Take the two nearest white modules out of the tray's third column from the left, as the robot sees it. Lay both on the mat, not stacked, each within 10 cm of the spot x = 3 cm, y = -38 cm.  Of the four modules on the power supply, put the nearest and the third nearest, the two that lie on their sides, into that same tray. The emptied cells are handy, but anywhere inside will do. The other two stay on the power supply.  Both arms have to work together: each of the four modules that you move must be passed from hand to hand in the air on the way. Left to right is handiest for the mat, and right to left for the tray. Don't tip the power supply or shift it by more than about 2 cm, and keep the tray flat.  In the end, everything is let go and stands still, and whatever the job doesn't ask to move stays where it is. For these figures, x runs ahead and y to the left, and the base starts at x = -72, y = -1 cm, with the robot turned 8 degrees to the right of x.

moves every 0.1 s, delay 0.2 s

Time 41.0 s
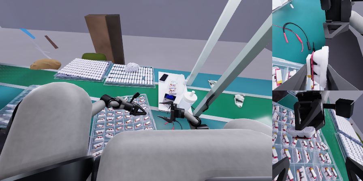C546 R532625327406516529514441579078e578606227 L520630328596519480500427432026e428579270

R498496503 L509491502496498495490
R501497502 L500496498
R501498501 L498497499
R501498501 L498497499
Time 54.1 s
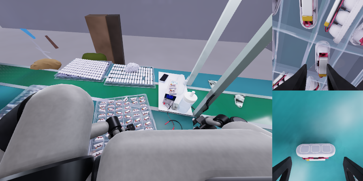C546 R612667311502600502449500586071e605588227 L473668295500600501547501412027e420571261

R500482500 L506497491499501499506
R501487501 L505497492
R499497499 L502498496
R499500497 L499499497
R499500497 L499499497
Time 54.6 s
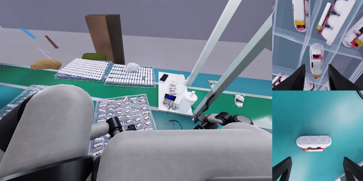C546 R612662312502600502449499586071e605587227 L475668293502600501546500411032e420571260

R499500498 L499499497
L500499498
hold
hold
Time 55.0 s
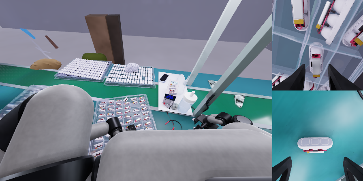C546 R612663312502600502449500586071e605588227 L475668293501600500546500411032e420571260

hold
L500502500
L500505500
L500507500
L501506501
L503506501
L503507501
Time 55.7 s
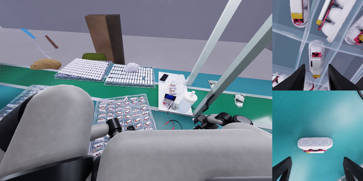C546 R612663312502600502449500586071e605588227 L473670292500600500546500411032e420572260

L503504500
L504500500
L503499501500501499474
L503499501500501499474
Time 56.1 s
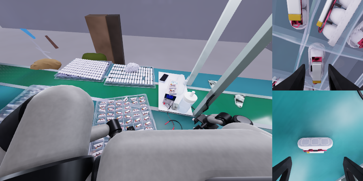C546 R612663312502600502449500586071e605588227 L473672292500600500546500411032e420573260

L503498502500500499487
L502499502500500499495
L502498502500500499494
L502498502500500499494
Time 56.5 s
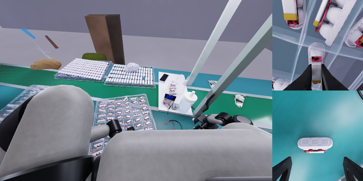C546 R612663312502600502449500586071e605588227 L473672292500600499546499411013e420573260

L502499502
L502499501
L502499501
L502498501
L502498502
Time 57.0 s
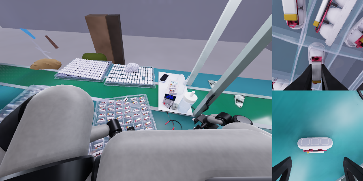C546 R612663312502600502449500586071e605588226 L473672292500600499546499411013e420572260

R485490505505502512507 L502487502
R470481510510503523507 L502475502
R467477513512505527500 L507467505500499497490
R466478512511505528500 L507466511501498496490
R466478512512505528500 L524469521501496489490
R467477513512505527500 L537473526501494484490
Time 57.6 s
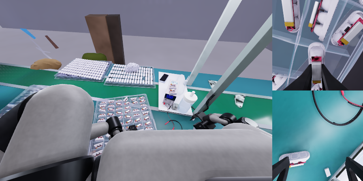C546 R597655316466593515458471586077e603589225 L479662292507600498547494412013e419570261

R466476514512505527500 L551477530501493478490
R466476513512505528500 L562479531500493474490
R466474514512505528500 L564482529499492473490
R468474515512505528500e484513505 L562483529499492474490
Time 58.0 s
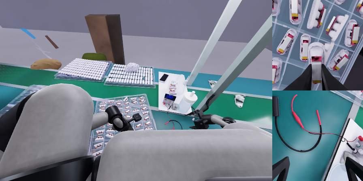C546 R585647319439573530477448582077e599592224 L494653303531595501551484416013e420571262

R468475516512505526500e482514507 L563483528499492474490e521524507
R470477516511506525500 L564482530499492474490e526526506
R473482515508504518500 L562481532499492474490
R476488515506503513500 L563479532499492473490
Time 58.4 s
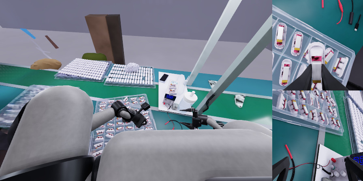C546 R569638324417535544509431572077e593598226 L522646318566574507551462423013e429583264

R479494516504502507500 L564480529499492473490
R481500515 L564480529499492473490
R491499511 L538486518499495484490
R498497506 L513493505500498495490
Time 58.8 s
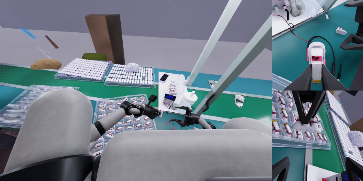C546 R559636329415523546518429569077e588602229 L547639332588544517542444429013e442593266

R502498503 L499498501
R502498503 L498499501
R501498503 L498499501
R501498503 L498498501
R501498502 L499498501
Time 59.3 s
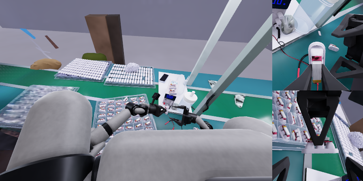C546 R558636330414523547519429568077e586603230 L551637333590540518540442429013e447597266

R501498502
R501498501
R500498501
hold
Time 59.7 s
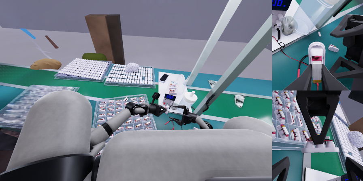C546 R558636330415523547519429568077e586603230 L551637333590540518540442429013e447597266

hold
R493500505
R486501511
R483500512
R485499510
R492499505
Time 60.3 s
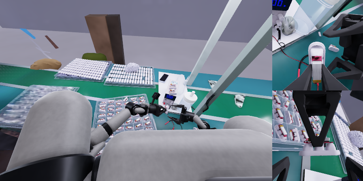C546 R555637333415523547519429568077e584604231 L551637333590540518540442429013e447597266

R497498502
R499498501
hold
hold
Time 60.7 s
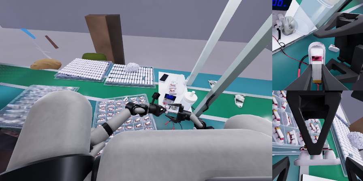C546 R552637335415523548519429568077e583605233 L551637333590540518540442429013e447597266

hold
R499499499500500500471
R500499500500500500470
R500498500500500500484
R501498500500500500488
R500498499500500500488
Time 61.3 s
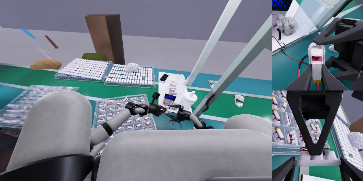C546 R552637335415523547519429568061e582605233 L551637333590539518540442429013e447597266

R500498499500500500488
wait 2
L500499499500501500530
L499499499500501500530
L500498500500500500524
L500498499500500500506
L488492500499501500500
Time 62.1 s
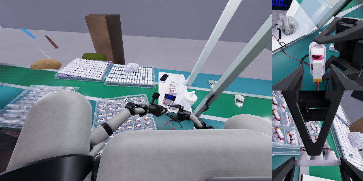C546 R552637335415523547519429568061e582605233 L551637333590540518540442429038e447596266

L476486501498502500500
R515500491498498497490 L470484509496504501500
R529502482495497494490 L472483515494506502500
R544509473491495486490 L475482521492507502500
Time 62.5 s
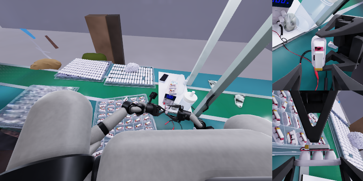C546 R553637334415523547518430569061e585603232 L543635333590541514539439431041e442593268

R546516467488492482490 L475484525491508502500
R551521463486490480490 L476483527491508502500
R553523462485490478490 L479479528492508501500
R555525461484490477490 L481477527492508500500
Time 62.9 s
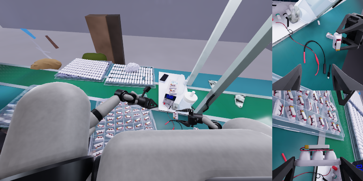C546 R572643322419549534496439579061e596596228 L531631341589546497534431436041e439584278

R554523462484490478490 L480479527492508501500
R555523461484490477490 L479480527492508502500
R556522462484489477490 L481479527492509502500
R553523462484489478490 L483480524491510501500
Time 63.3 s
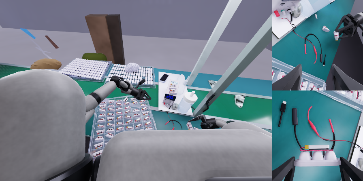C546 R595654307438578510469464588061e607586228 L521625352587546481528423442041e443571291

R553522464485490479490 L484479524491509501500
R540520473489492484490 L494483516497506500500
R531520481492494488490 L506488506501503499500
R516518492496497493490 L509495499
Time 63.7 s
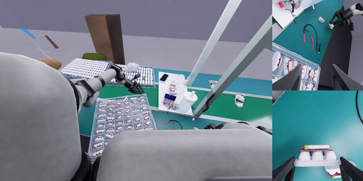C546 R616664293463592486452494587061e611581231 L512620360583546467525418449041e451559302

R508516499 L504499497
R501513503e499501511 L503499498
R499512501e499501511 L503499498
R501504503 L502499499
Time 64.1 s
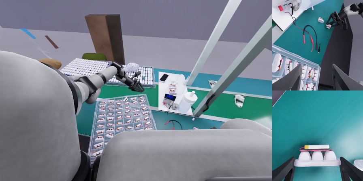C546 R620672290469593481449501586061e612582235 L513619360583545467524418448041e453557303

R502499503 L503498499
L502498499
hold
hold
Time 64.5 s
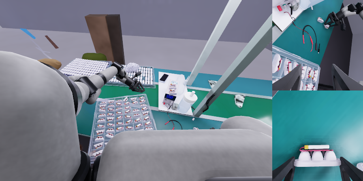C546 R620673291469593481449500586061e612582236 L514619360583545466523418448041e453557303

L500498500
L500498500
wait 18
R500499500500499500514
R500499500500499500512
R500497501500500500509
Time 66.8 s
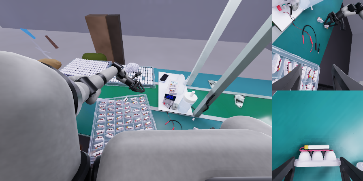C546 R621673291469593481449500586062e612582237 L514619360583545466523418448041e453557303

R501494502
R500481503500501501500
R498467505500502502500
R494463514500507504500
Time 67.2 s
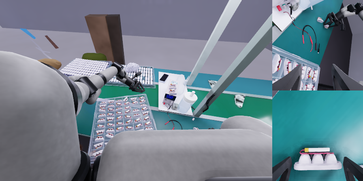C546 R619672290467593482449499586071e612581236 L514619360583545466523418448041e453557303

R485467520500511508500
R474471528500517514500
R468472536501522517500
R466469544502524518500e499499497
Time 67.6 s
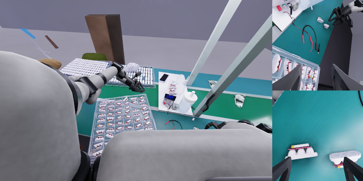C546 R615659298456589488462494592071e614578232 L514619360583545466523418448041e453557303

R464469545502525519500e498501497
R465470544502525519500
R465469545503525519500
R465469546503525519500
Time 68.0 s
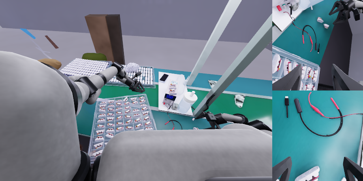C546 R600648315434575509499488599071e612580231 L514619360583545466523418448041e453557303

R465467547503525519500
R465466548503525519500
R465467546503525520500
R471472543501526515500
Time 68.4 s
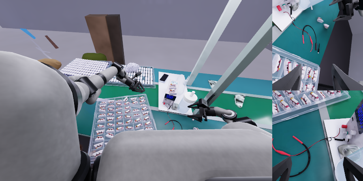C546 R584636336425552541544492590071e606587229 L514619360583545466523418448041e453557303

R476476540498527510500
R484483534495527502500
R490488530492527497500e484514516
R494492528490527494500
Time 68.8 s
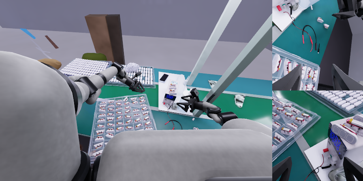C546 R575630350438545564572502569071e600594230 L514619360583545466523418448041e453557303

R496492528489527493500
R497491529489527492500
R498488530490527492500
R497488530490528493500
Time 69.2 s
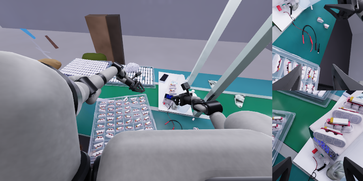C546 R572631359471562573594504534071e591600240 L514619360583545466523418448041e453557303

R497491529489528493500
R494491519494516497500
R495490510500504501500
R503496501
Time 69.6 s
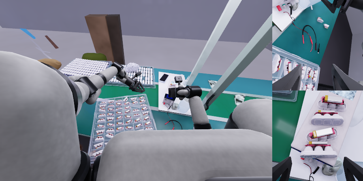C546 R569629371506575566600495497071e573606260 L514619360583545466523418448041e453557303

R503498499
R502498499
R502499499
R502499499
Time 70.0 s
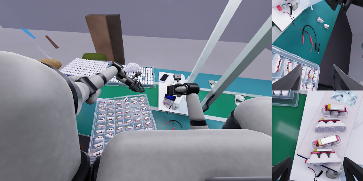C546 R570628371506575566600496496071e570606262 L514619360583545466523418448041e453557303

hold
hold
R499498500
R500498500
R500498500
R500498500
R500498500
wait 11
R503497491
R505496482500498500500
R504499486
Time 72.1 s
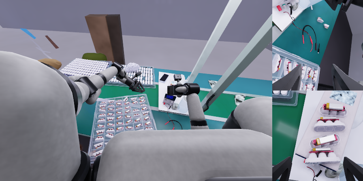C546 R571628370507574567600495496071e571606261 L514619360583545466523418448041e453557303

R501502495e497500495
Re494500500
R498498501
R497498500
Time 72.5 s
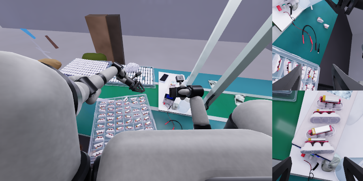C546 R573628366506575566600494498071e572606258 L514619360583545466523418448041e453557303

R498498500
hold
hold
hold
hold
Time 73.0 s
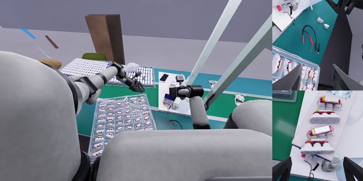C546 R573628366506575566600495497071e571606260 L514619360583545466523418448041e453557303

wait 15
R501507504491501500500
R502515508482501500500
R502512515484501500500
R502507516490501500500
R501509511494500500500
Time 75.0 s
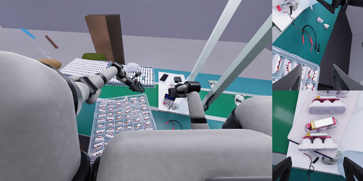C546 R573634367506585553600495498071e570604266 L514619360583545466523418448041e453557303

R502510508
R502504505e494499502
R501500503e494500501
R497497501
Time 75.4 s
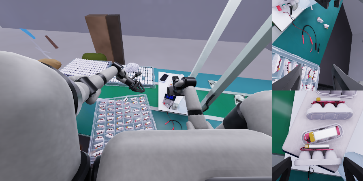C546 R574639371507589545600493498071e569601273 L514619360583545466523418448041e453557303

R498498501
R500498501
hold
R500498500500500501477
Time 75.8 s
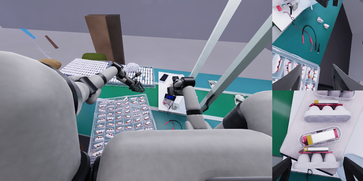C546 R574638371507589546600494498071e568601273 L514619360583545466523418448041e453557303

R501498500500500500477
R500498500500500500488
R501498500500501500488
R500499500500500500488
